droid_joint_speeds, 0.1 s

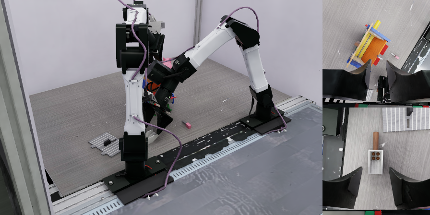R joints 65 112 72 -12 -23 -26, 148 142 50, -12 69 -72, 99 16 -1, 60. L joints -35 106 108 -62 25 15, 309 9 222, 12 -61 -78, -86 -46 23, 35. Camera -726 720 745, 71 -50 -50, -58 -82 0

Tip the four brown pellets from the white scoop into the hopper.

[0.02, 0.10, 0.15, 0.09, -0.01, 0.03, 0.32, 0.00, 0.00, 0.00, 0.00, 0.00, 0.00, 0.61]
